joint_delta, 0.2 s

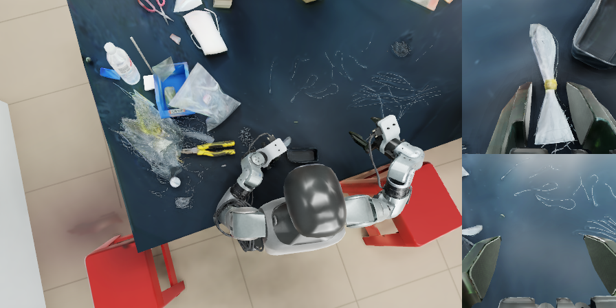R joints -10 -46 -47 -39 8 80 76, 243 -268 176, 72 35 -60, 41 -91 -3, 82. L joints -22 19 -32 -31 15 67 -45, 224 -14 10, 29 -64 -71, -91 -41 0, 33. Camera 63 186 1041, 16 -3 -99, -12 -99 1

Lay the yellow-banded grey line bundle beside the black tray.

L505495505516496479503499
